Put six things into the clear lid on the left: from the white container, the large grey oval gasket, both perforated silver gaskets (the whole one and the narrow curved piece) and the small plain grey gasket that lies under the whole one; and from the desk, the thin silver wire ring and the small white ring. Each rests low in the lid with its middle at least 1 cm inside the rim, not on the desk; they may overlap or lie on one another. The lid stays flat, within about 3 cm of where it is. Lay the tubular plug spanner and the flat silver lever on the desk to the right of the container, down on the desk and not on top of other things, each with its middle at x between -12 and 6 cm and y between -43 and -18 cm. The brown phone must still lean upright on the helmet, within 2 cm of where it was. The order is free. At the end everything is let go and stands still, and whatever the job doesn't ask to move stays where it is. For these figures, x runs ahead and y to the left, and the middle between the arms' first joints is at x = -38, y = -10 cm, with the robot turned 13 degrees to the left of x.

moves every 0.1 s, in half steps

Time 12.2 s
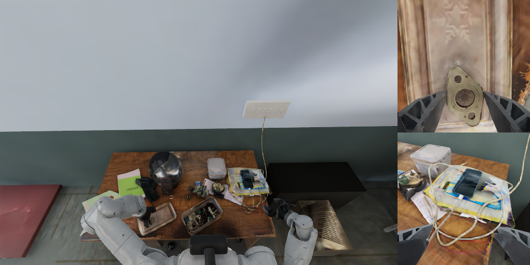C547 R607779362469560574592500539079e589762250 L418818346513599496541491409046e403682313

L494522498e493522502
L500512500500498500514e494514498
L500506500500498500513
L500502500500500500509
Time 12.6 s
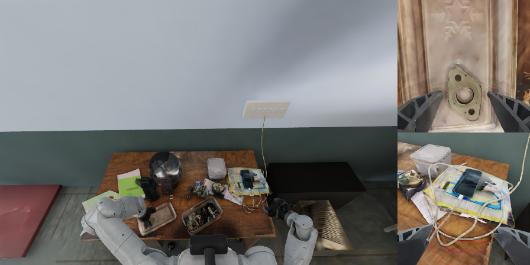C547 R607779362469560574592500539079e589762250 L418820345514599496541490409057e402684313

hold
hold
hold
L503482500
L506462499
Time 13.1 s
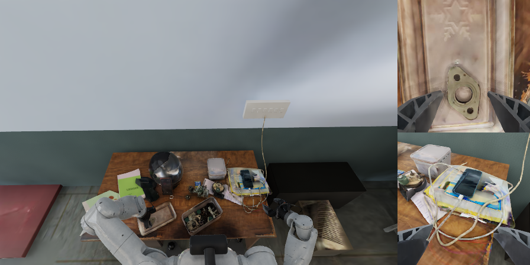C547 R607779362469560574592500539079e589762250 L418818345514599495541490409057e402682312

L519442503500492500521
L529436503501486498521
L543428505503480500512
L549424504503476500500
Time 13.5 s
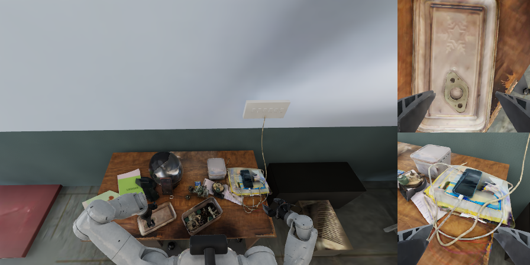C547 R607779362469560574592500539079e589762250 L424805346514599497552491415078e402674306

L550428505504478498500
L546436504503480500500
L527464502502490501500
L510486503
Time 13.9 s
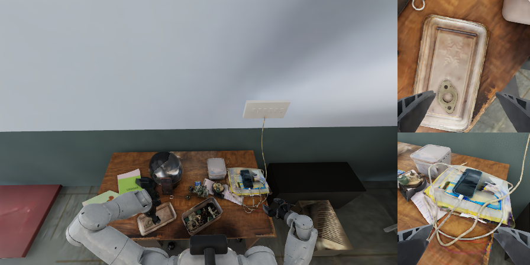C547 R607779362469560574592500539079e589762250 L431796346514599501560492421078e401669301

hold
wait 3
L530498502500488500500
L560496503501476498500
L558496499503484497500
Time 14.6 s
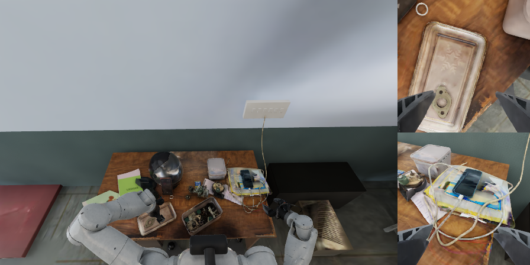C547 R607779362469560574592500539079e589762250 L437795347514599503568493427078e401670302

L558496499501484498500
L567496501500474500500
L572496500501476498500
L572496500501478498500
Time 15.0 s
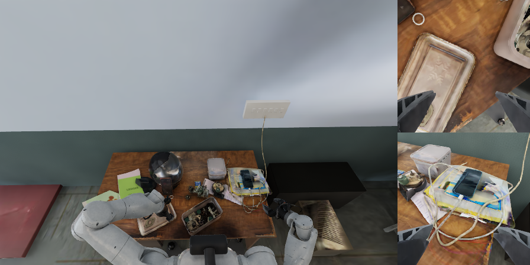C547 R607779362469560574592500539079e589762250 L450794348513599506580494441078e403671305

L576496503501476498500
L571498502503478500500
L571498502503478500500
L575498500501476498500
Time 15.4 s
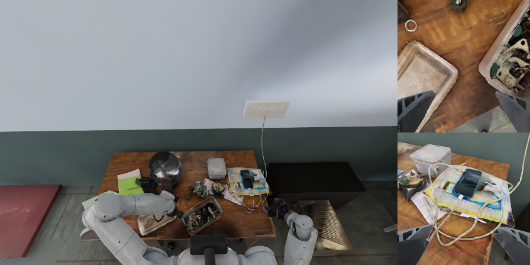C547 R607779362469560574592500539079e589762250 L464793349511599510590494457078e410671313

L571498502501478498500
L570502501501478498500
L574502502503474500500
L571502502503476500500
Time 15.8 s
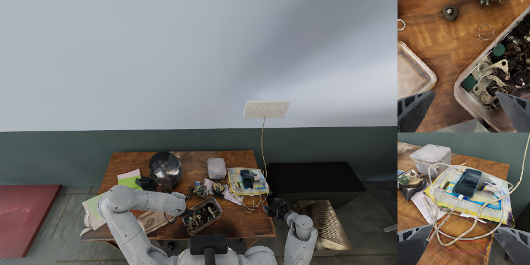C547 R607779362469560574592500539079e589762250 L476793349509599513596495473078e418671321

L568514502501478498500
L564526504501476498500
L557528503500478500500e529556540
L536516501500488500500e503550521
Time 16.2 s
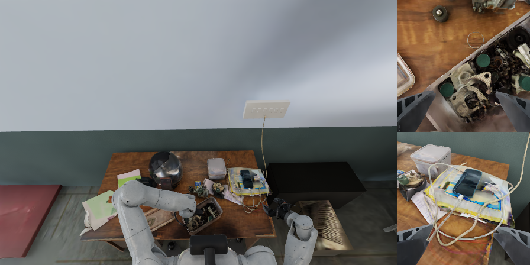C547 R607779362469560574592500539079e589762250 L488797350506598516599496489078e427678330

L523522498500492497500
L514528502501494498500
L513530500
L511524499500496500500
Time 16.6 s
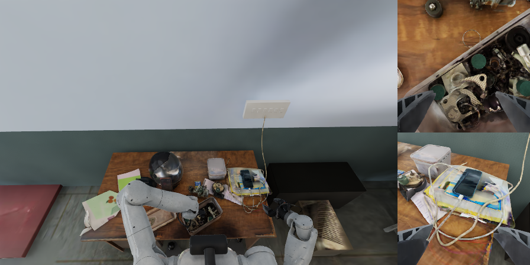C547 R607779362469560574592500539079e589762250 L491802350506598517600495492078e429684333

L510520501e501528508
L508516499e498526506
L507514501498496499500
L504512501
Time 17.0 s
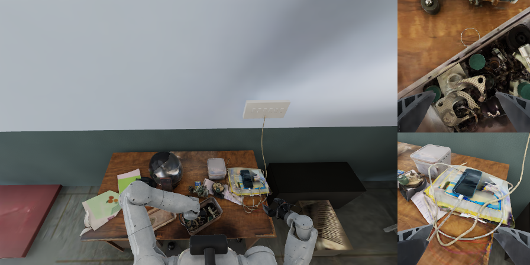C547 R607779362469560574592500539079e589762250 L492804350506598517600495494078e429688334

L504512501
L506512499501498498500
L504510501
L503506500
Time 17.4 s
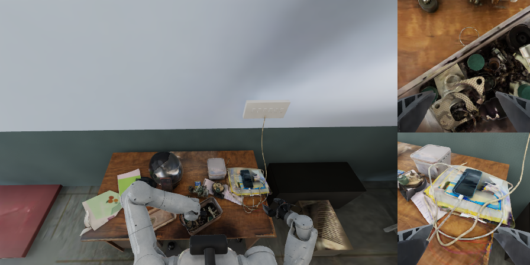C547 R607779362469560574592500539079e589762250 L493806350506598517600495495078e430689335

hold
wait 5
L500514500
L499528502
L496534499
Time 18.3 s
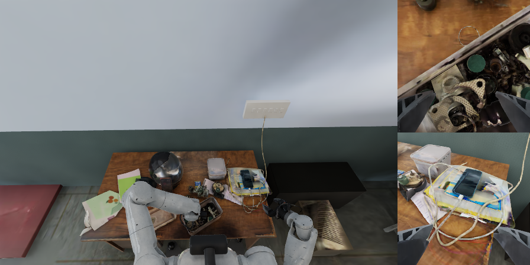C547 R607779362469560574592500539079e589762250 L494809350507598517600494495078e431691335

L496532499
L498526499
L498520499e520500507
L498514499e520494507
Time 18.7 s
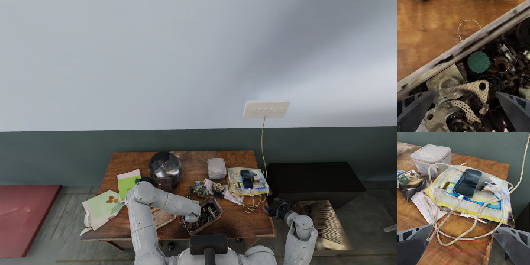C547 R607779362469560574592500539079e589762250 L494815350507598517600494495078e433694336

L495510503
L496504505500500503493
L499502502499500502493
L497500497499500502486
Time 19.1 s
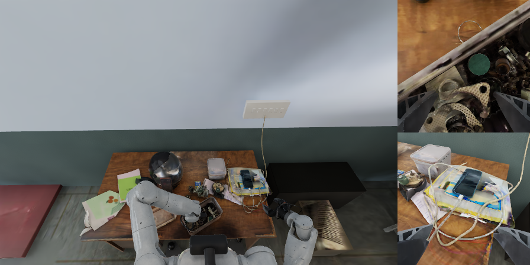C547 R607779362469560574592500539079e589762250 L494815350506598517600494495070e435693337

L496500499500498500486
L496502499500498500486
L495502496499500502486
L495502496499500502493
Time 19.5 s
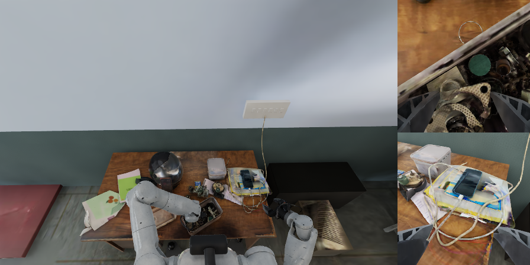C547 R607779362469560574592500539079e589762250 L494815351506598518600494495063e435693337

L497502497499500502493
L495482496499500502493
L494464495
L485442496
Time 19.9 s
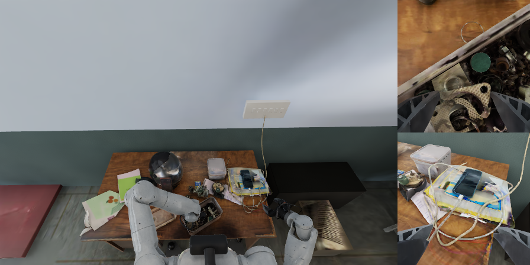C547 R607779362469560574592500539079e589762250 L492811350505598517600495496063e433690335

L477434496
L463428498
L453426497
L450432497e424470447
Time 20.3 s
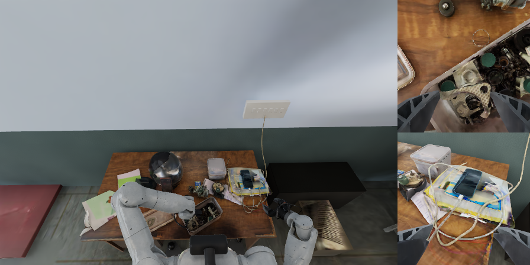C547 R607779362469560574592500539079e589762250 L485797349505598517600495495063e423681329

L453442497e425484446
L478466498
L494486501
hold
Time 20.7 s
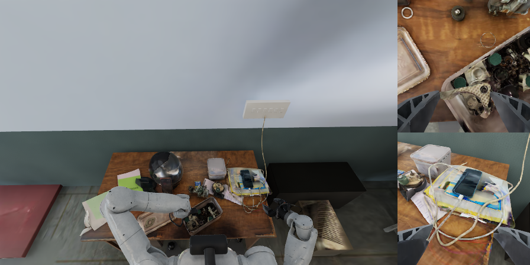C547 R607779362469560574592500539079e589762250 L480792349506598517600495496063e415679323

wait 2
L469498500500508500490
L440498500500514500490
L452500499500506500490
L453504497500508500490
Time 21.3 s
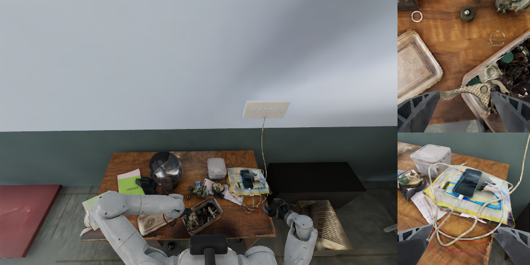C547 R607779362469560574592500539079e589762250 L472792349507598517599495488063e408679316

L439506498500514500490
L430508496500510500490
L433512496498510499490
L430518496497514500490
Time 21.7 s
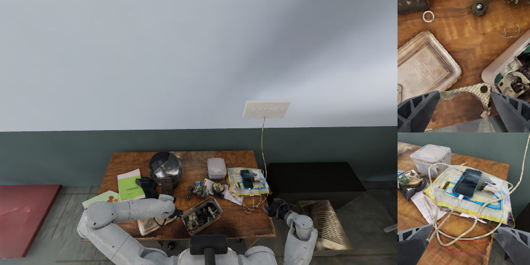C547 R607779362469560574592500539079e589762250 L461793348509598516598494479063e400680308

L426520501499512502490
L453512500500506500490
L454516498500506500490e475520464
L443522500500512500490
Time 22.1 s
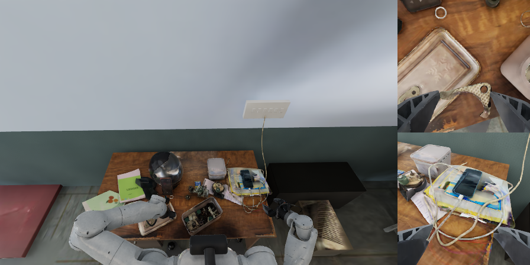C547 R607779362469560574592500539079e589762250 L450796349510598516595495470063e394683300

L429530498498512499490
L453520500498508499490
L456522500499506502490
L448530501500512500490
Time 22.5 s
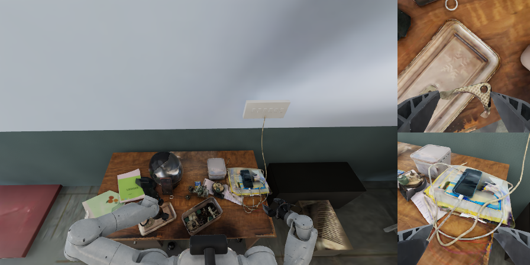C547 R607779362469560574592500539079e589762250 L438802349512598515592495461063e390688293

L433538496500512500490
L432540498499512502490
L434540497497514500490
L449534499499510502490
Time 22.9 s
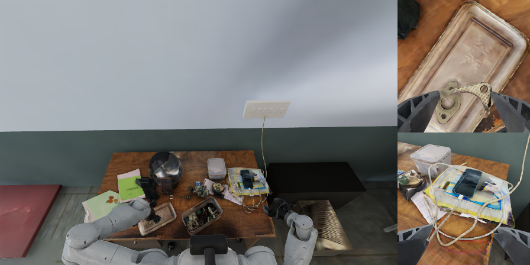C547 R607779362469560574592500539079e589762250 L427808349513598513588495452063e389690290

L451536496499508502490
L454540496498510499490
L455542494499508502490
L467538496
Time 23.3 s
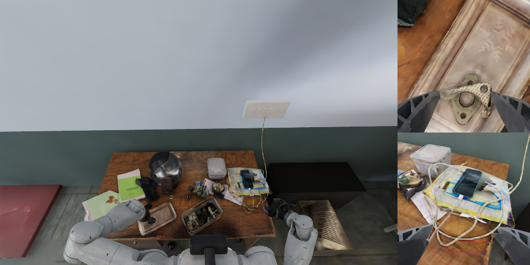C547 R607779362469560574592500539079e589762250 L418815349514598513584495446063e389691292

L484530494
L493522496
L498512499498502499514
L500504500498500499512
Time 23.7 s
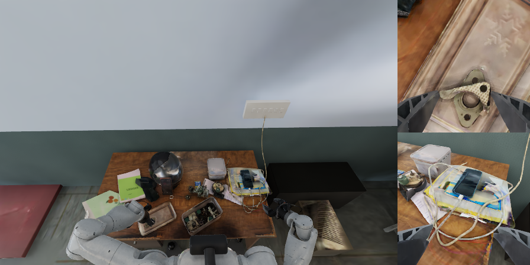C547 R607779362469560574592500539079e589762250 L416820348514598512584495446066e390693295

L499500502500500500509
hold
hold
hold
L503482500
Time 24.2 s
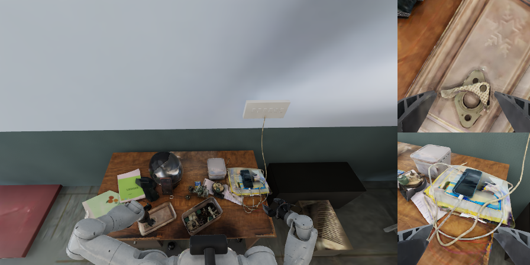C547 R607779362469560574592500539079e589762250 L416819348514598511584495446074e390692294

L506462499
L520442501500504500493
L533434498499510502493
L547428500500516503490
